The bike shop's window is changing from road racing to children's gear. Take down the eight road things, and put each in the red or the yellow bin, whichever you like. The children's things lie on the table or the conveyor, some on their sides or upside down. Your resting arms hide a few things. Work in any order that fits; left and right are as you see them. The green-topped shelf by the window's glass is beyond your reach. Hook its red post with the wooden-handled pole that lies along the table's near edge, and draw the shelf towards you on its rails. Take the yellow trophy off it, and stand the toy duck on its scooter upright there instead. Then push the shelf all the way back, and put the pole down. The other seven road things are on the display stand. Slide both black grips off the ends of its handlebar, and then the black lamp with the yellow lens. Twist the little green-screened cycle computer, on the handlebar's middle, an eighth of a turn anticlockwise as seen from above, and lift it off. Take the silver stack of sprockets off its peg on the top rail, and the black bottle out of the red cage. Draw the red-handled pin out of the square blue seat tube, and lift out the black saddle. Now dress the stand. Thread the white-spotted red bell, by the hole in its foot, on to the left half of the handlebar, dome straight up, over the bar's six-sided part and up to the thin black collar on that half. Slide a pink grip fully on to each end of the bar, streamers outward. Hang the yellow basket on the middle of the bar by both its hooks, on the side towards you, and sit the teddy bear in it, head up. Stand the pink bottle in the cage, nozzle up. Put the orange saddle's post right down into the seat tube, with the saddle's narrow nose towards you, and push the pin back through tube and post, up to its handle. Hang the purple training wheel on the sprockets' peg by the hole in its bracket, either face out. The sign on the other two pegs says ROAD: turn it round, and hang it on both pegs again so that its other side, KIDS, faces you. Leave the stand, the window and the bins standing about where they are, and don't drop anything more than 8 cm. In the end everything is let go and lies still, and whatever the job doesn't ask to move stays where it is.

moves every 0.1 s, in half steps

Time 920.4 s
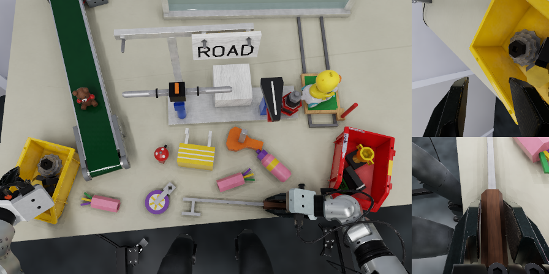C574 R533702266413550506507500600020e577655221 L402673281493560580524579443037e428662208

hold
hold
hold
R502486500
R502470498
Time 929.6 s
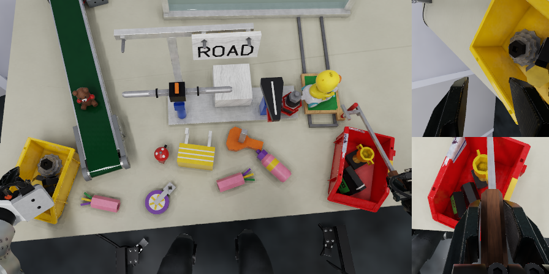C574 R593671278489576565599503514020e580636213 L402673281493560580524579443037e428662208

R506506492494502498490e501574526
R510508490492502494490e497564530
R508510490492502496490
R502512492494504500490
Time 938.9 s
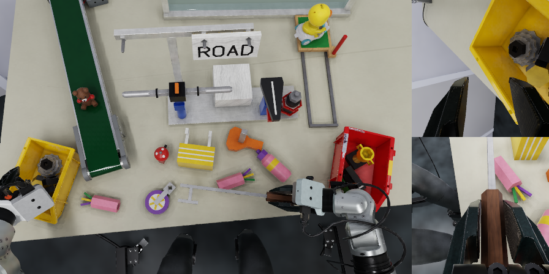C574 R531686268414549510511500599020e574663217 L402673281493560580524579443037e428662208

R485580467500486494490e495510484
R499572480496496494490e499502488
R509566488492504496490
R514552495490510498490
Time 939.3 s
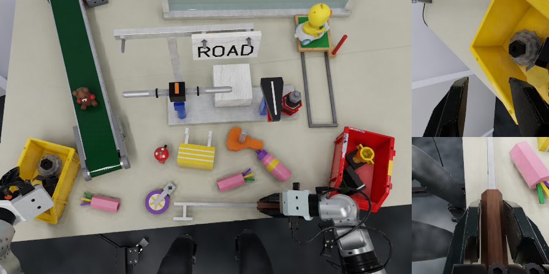C574 R528696265414551504502496600020e573666216 L402673281493560580524579443037e428662208

R514542497490510498490
R516534497490510498490
R516532497490512498490
R516526497490512498490e504494496
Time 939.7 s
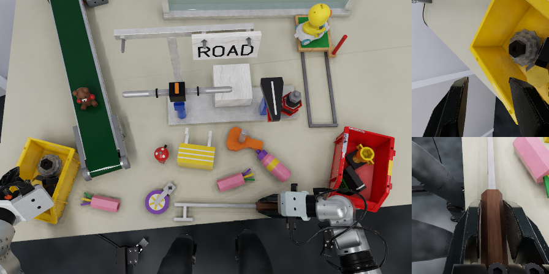C574 R528699265414551505502495600020e572667216 L402673281493560580524579443037e428662208

R516520497488512497490e506490496
R514516495488510499490
R516516495488510499490
R518514495488510497490
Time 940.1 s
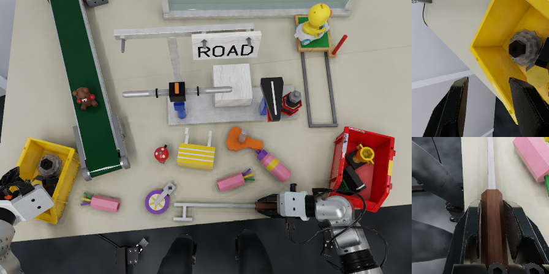C574 R528700265414550505502495600020e572666216 L402673281493560580524579443037e428662208

R518514495488512497490
R516512497490510498490
R512510501494506496490
R510506502496504496490
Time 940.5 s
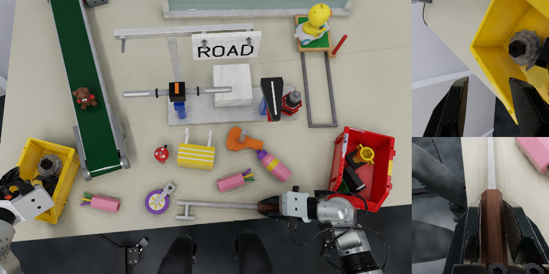C574 R529701264414551505506499600020e572666215 L402673281493560580524579443037e428662208

R506504500
hold
hold
hold
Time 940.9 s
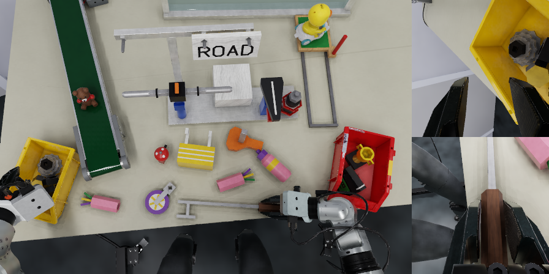C574 R530702265414551506507500600020e573666215 L402673281493560580524579443037e428662208

R500500500500500500514
R500500500500500500514
R498498500502498502510
hold
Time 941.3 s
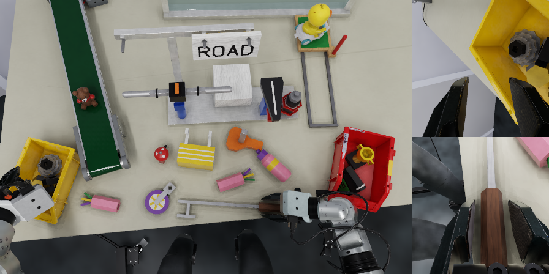C574 R530702265415552506507500600032e573666215 L402673281493560580524579443037e428662208

hold
hold
hold
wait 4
R498480500
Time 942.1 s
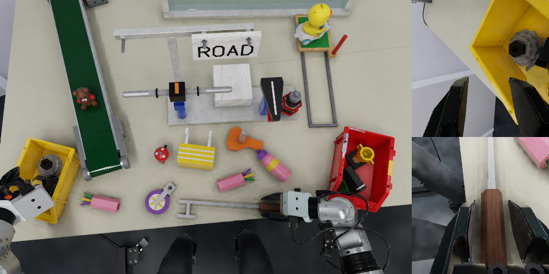C574 R530702265415552506507499600032e573666215 L402673281493560580524579443037e428662208

R498460500
R505442516504504500500
R514436537510510498500
R527446567518520497500
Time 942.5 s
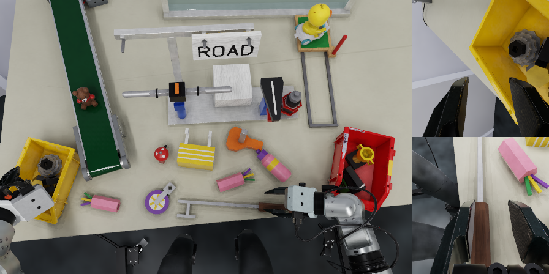C574 R531693269415551511510495599032e574663217 L402673281493560580524579443037e428662208

R534458588524526493500
R540472598522534493508
R544482598520540493508
R544488594514542499511
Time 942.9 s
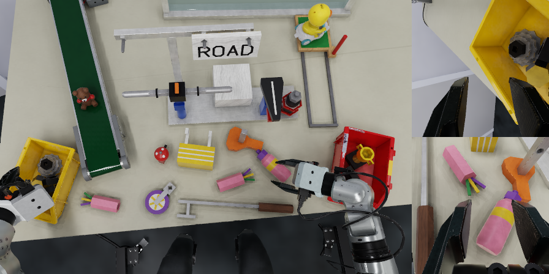C574 R536687285420550534528481594041e574662222 L402673281493560580524579443037e428662208

R542488588512542505507
R542488582508542510510
R544488578505544512507
R547484576505544514505
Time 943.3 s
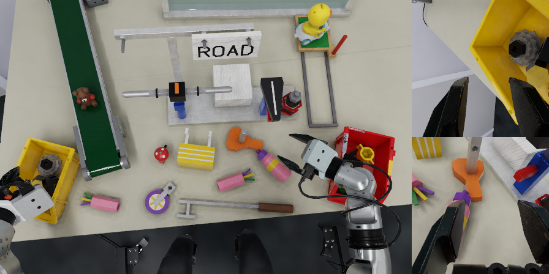C574 R542684300428542555552480583051e571664228 L402673281493560580524579443037e428662208

R547482574503542516500
R549482572503542516500
R549482570501542516500
R543482566501540520500
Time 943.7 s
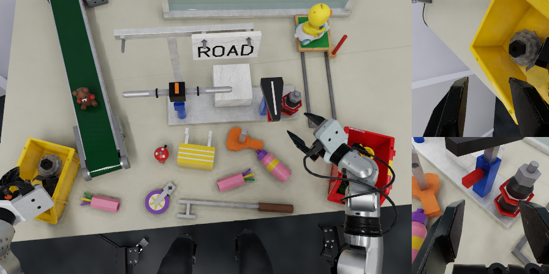C574 R550681313440534572572485567052e568665234 L402673281493560580524579443037e428662208

R537484562499536524500
R520490549497526528500
R506492540495520530500
R499496522497510518500
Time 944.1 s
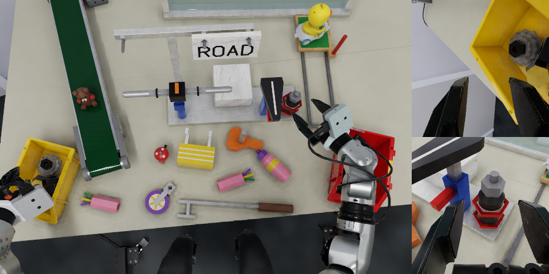C574 R553680321447526580583498555052e565665239 L402673281493560580524579443037e428662208

R500498510498504508500
R500494504
R498492504
R496492504
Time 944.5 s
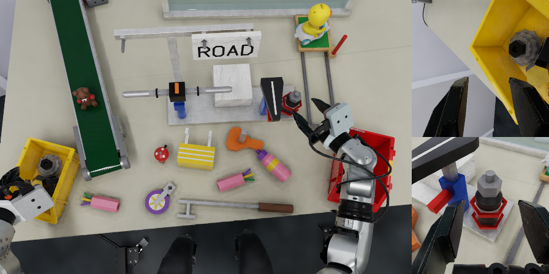C574 R553680321448526581584501554052e564665240 L402673281493560580524579443037e428662208

R496492504
R498494502
hold
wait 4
R493502512
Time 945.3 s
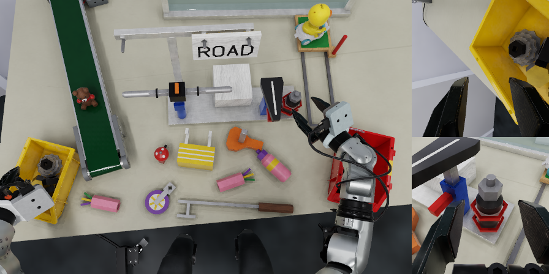C574 R552679322447526581584500555052e564665241 L402673281493560580524579443037e428662208

R487504523
R489508522
R487516515
R487516513
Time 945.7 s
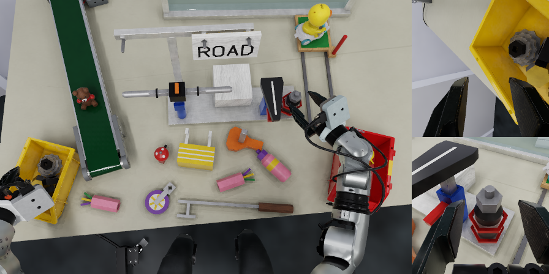C574 R551679326447525581584501555052e562664244 L402673281493560580524579443037e428662208

R485512517
R489512512
R492514510
R490512510
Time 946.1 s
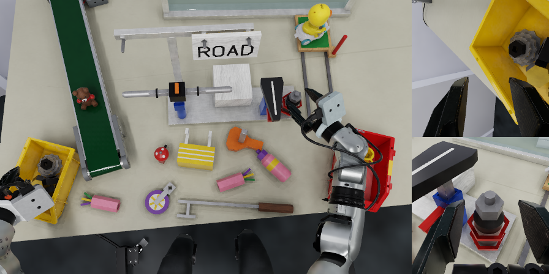C574 R549680328447525581584501554052e560663246 L402673281493560580524579443037e428662208

R487510513
R485512513
R490512508498500498465
R492510502498500498465
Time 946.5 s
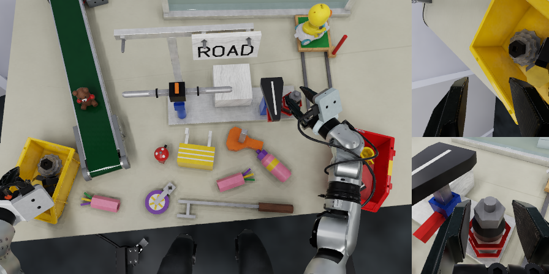C574 R548680330447525581584501554034e559662248 L402673281493560580524579443037e428662208

R494506500500498498478
R496508500500500498492
R496508500500498498492
R496506500498500498491
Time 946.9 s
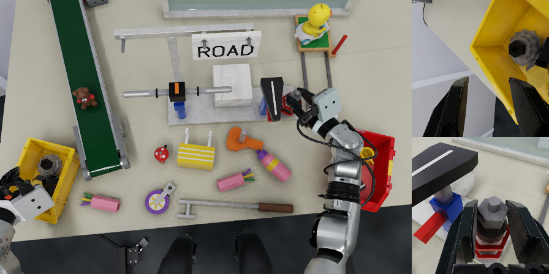C574 R548680330447525581584500554027e559662248 L402673281493560580524579443037e428662208

R496508500
R496506500
R498506500
R498506500
R498506500
R498506498
R498506498
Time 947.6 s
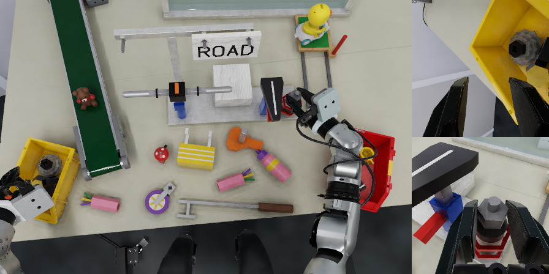C574 R548680330448525581584499554027e559662248 L402673281493560580524579443037e428662208

R498504500
R498504500
R498506500
R498506498
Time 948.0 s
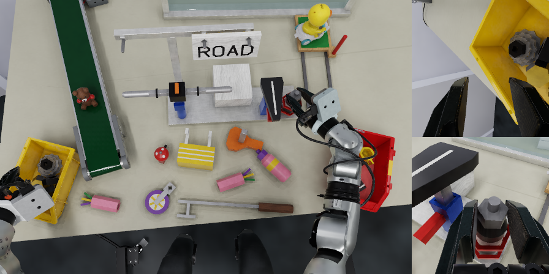C574 R548680330448525581584499554027e559662248 L402673281493560580524579443037e428662208

R498506498
R498504500
R498498498
R498492498
R498482498
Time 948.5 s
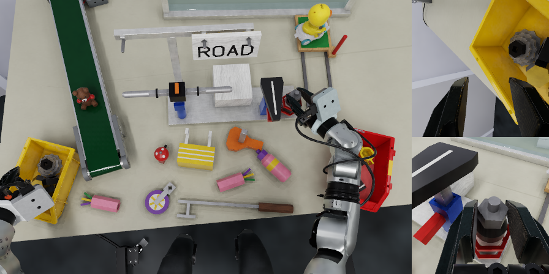C574 R548680330449526582585500553027e559662248 L402673281493560580524579443037e428662208

R498474498
R500460498
R500444498504496502490
R500434500506496502490
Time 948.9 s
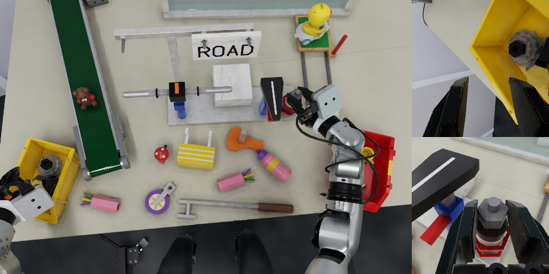C574 R548677329449529581585500553027e560661248 L402673281493560580524579443037e428662208

R500428502508498504490
R502428502508498502490
R502428500508498502490
R502444500506498502490
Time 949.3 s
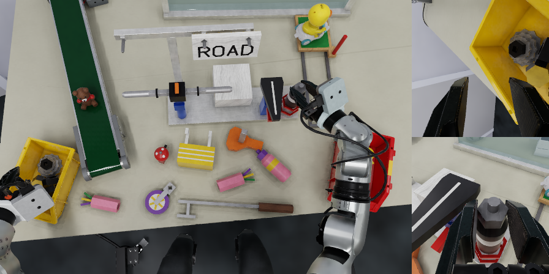C574 R547669330448529581584500554027e561659249 L402673281493560580524579443037e428662208

R502460500506500502490
R502472502506500502490
R504472502508498502490
R504474502508498502490
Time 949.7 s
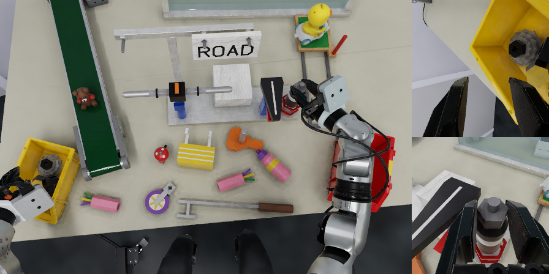C574 R547668329448529581584501554027e561658249 L402673281493560580524579443037e428662208

R504474500508498502490
R504478502506500502490
R502484502
R502492500
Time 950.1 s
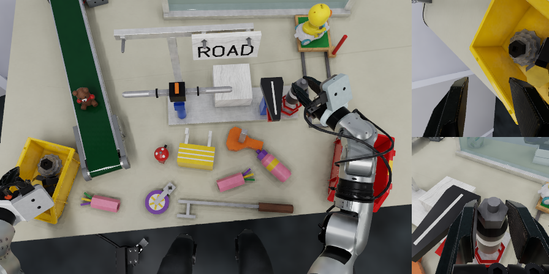C574 R547665330447526581584500554027e561657249 L402673281493560580524579443037e428662208

hold
hold
hold
R502504500
R502504500
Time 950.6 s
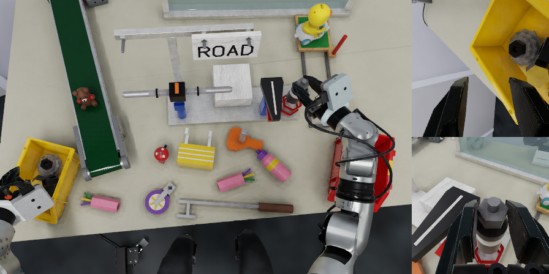C574 R548665330447526581584500554027e562657249 L402673281493560580524579443037e428662208

hold
hold
hold
R513494485502500502490
R527486471504502506490
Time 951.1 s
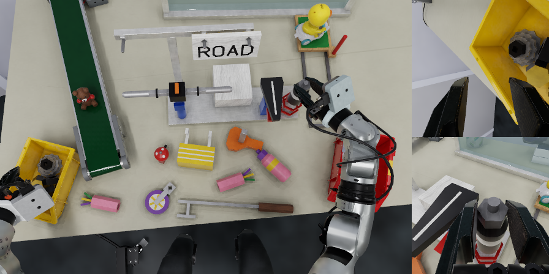C574 R550665328448526581584500554027e563658247 L402673281493560580524579443037e428662208

R544472452508504508490
R551464442510504510490
R565460427510508508490
R574456417510512506490
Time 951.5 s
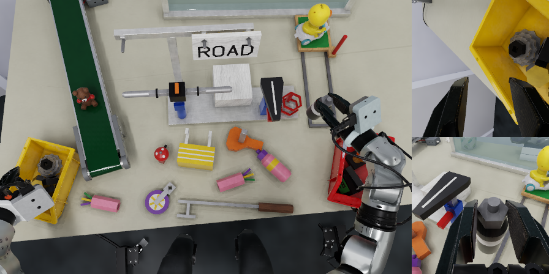C574 R561663317451522584587502549027e570660237 L402673281493560580524579443037e428662208

R578462409508516500490
R578460409508520494490
R574476413502522492490
R572492417496526490490
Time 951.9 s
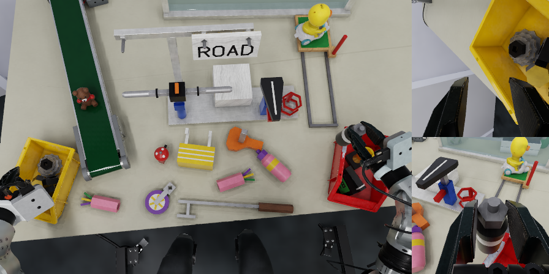C574 R574661301462524589592499539027e575661221 L402673281493560580524579443037e428662208

R555508432494524496490
R541522444494520502490
R521534469498512506490
R515544485498508504490
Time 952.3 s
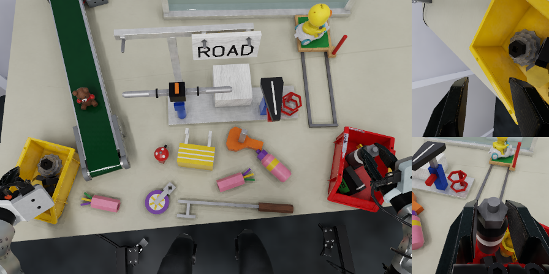C574 R580664293471527592595500530027e575663213 L402673281493560580524579443037e428662208

R510540494
R510542496
R508540494
R508538494
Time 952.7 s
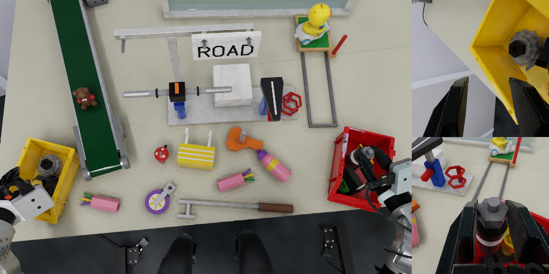C574 R580669293471526592596500530027e573665212 L402673281493560580524579443037e428662208

R508528494
R508518494
R506514494
R506512494
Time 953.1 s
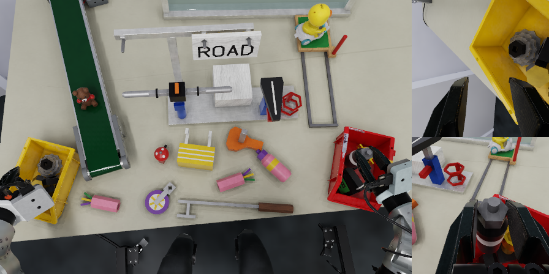C574 R580671293471526592596500530027e573666212 L402673281493560580524579443037e428662208

R506512494
R506512494
R506508494
R504504496
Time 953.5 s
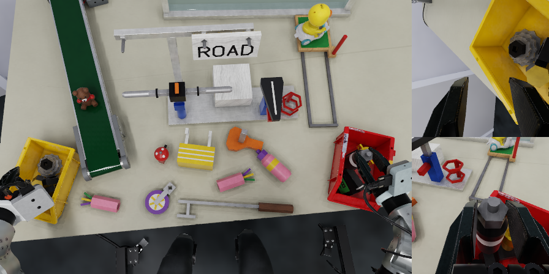C574 R581672292472527592596501529027e572666212 L402673281493560580524579443037e428662208

hold
hold
R502500500500500500514
R502500500500500500514
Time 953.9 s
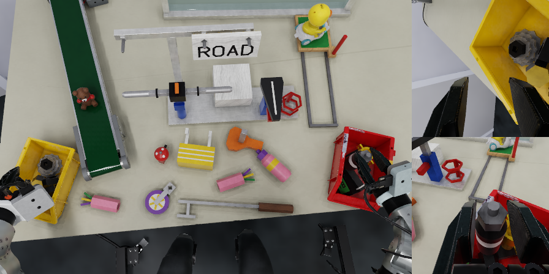C574 R581672292472527592596501528034e572666211 L402673281493560580524579443037e428662208

R500500500500500500510
hold
hold
hold
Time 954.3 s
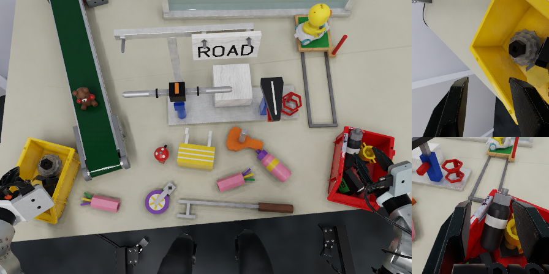C574 R581672292472527592596500528039e572666211 L402673281493560580524579443037e428662208

hold
hold
hold
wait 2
R500482500
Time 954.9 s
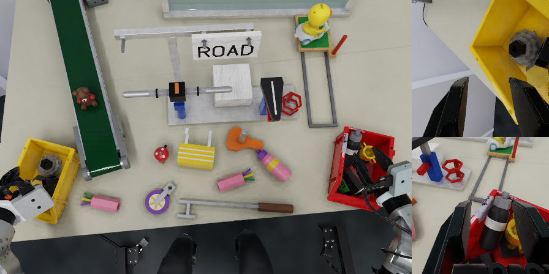C574 R581672292472527592596500529039e573666212 L402673281493560580524579443037e428662208

R500460500
R492446508500500494500
R481440515502500492500
R452470534501504484500
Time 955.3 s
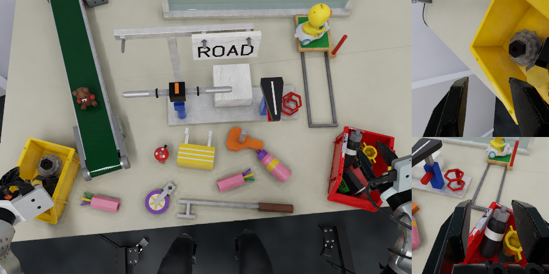C574 R579664294474528592596496528039e574664214 L402673281493560580524579443037e428662208

R430500547499506478500
R410532548495508480500
R406558538487510487500
R401568530482510499500
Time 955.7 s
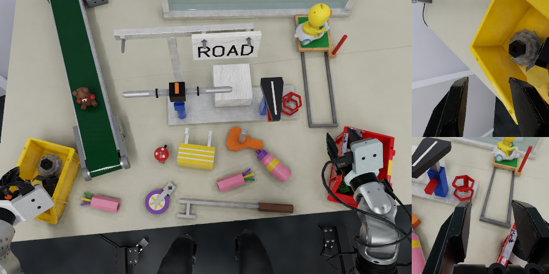C574 R564668302482532593597489523039e570668222 L402673281493560580524579443037e428662208

R397572525480510505500
R393578519475508511500
R393572517477506511500
R405558520482508509500
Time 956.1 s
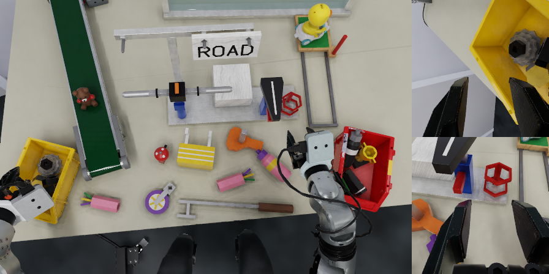C574 R546679306484541590598499518039e559675231 L402673281493560580524579443037e428662208

R415548522484510505500
R441532529490516500500
R460522534494522496500
R477514523496514496500
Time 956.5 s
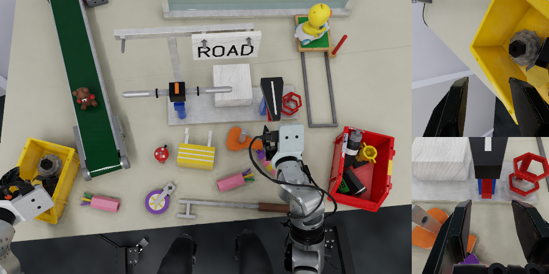C574 R537685311493546588600502507039e548679238 L402673281493560580524579443037e428662208

R487504511500506496500
R492498504
R490496504
R488498503
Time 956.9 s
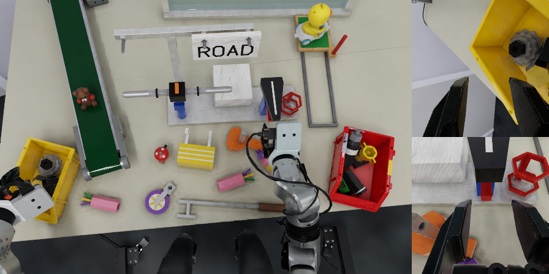C574 R537685312496546589600501505039e546679238 L402673281493560580524579443037e428662208

R488498501
R490498502
R494496502
R496496502
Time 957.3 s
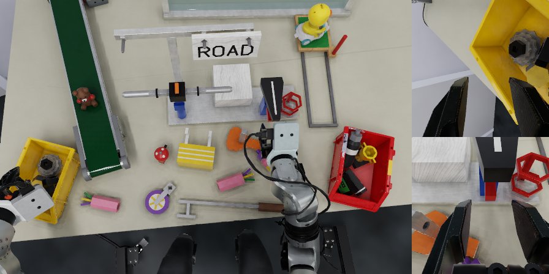C574 R536685312495546589600500506039e546679238 L402673281493560580524579443037e428662208

R496496502
hold
hold
hold
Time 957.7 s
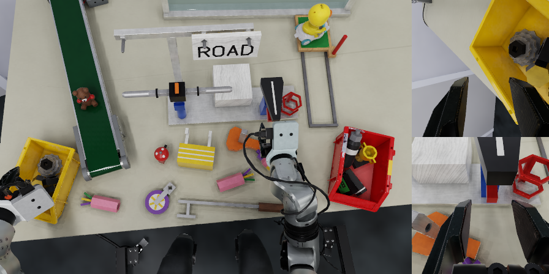C574 R535685312495546589600500506039e546678239 L402673281493560580524579443037e428662208

hold
R501508512
R501514522498500500500
R503516522
R507514520
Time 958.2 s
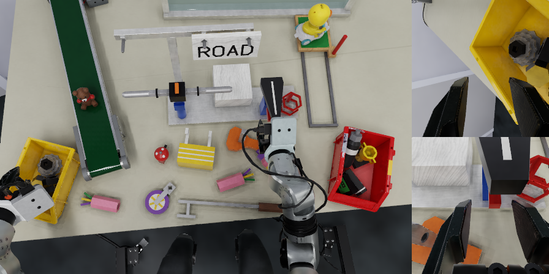C574 R535687315494546588600501506039e546678240 L402673281493560580524579443037e428662208

R507512520
R505510520
R505506514
R505506512
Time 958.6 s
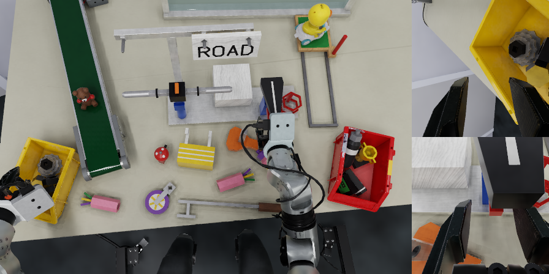C574 R535689318494547588600501506039e546677241 L402673281493560580524579443037e428662208

R507504514
R507506516
R507506516
R506504510500502498467
